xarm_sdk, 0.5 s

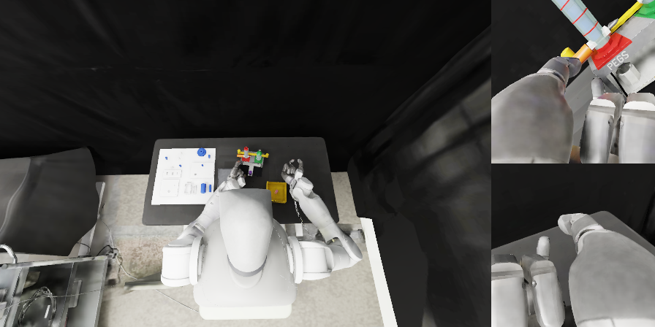R 494 -290 198, 96 -28 4, -24 -73 65, 24, tips -40 -79 197, -37 -108 195, -19 -77 100, 0 -79 94, 19 -84 81. L 527 36 91, 87 -48 11, 11 -3 -99, 25, tips -42 81 195, -40 113 196, -17 76 101, 2 78 95, 22 81 85. Camera 48 -4 1268, 37 0 -93, -1 -100 -1
right.set_servo_cartesian([494.5, -289.7, 198.3, 86.6, -49.7, 76.5])
right.set_gripper_position(215)
right.move_thumb(-40.1, -78.7, 197.1)
right.move_index(-37.3, -107.7, 195.3)
right.move_middle(-18.9, -76.7, 99.8)
right.move_ring(-0.3, -79.1, 93.8)
right.move_little(19.3, -84.2, 81.3)
left.set_servo_cartesian([527.1, 36.1, 90.8, -83.5, 1.8, -118.5])
left.set_gripper_position(227)
left.move_thumb(-42.4, 81.2, 195.4)
left.move_index(-40.2, 112.8, 195.9)
left.move_middle(-16.5, 76.2, 101.3)
left.move_ring(1.9, 78.1, 94.8)
left.move_little(21.6, 80.9, 84.9)

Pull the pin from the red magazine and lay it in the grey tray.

right.set_servo_cartesian([494.4, -289.7, 198.4, 86.8, -49.8, 76.3])
right.set_gripper_position(239)
right.move_thumb(-39.7, -79.5, 196.8)
right.move_index(-37.1, -107.0, 195.0)
right.move_ring(-0.2, -79.0, 93.9)
left.set_servo_cartesian([552.2, 32.4, 96.1, -83.3, 1.6, -118.6])
left.set_gripper_position(253)
left.move_thumb(-42.3, 81.3, 195.3)
left.move_index(-40.2, 112.7, 195.9)
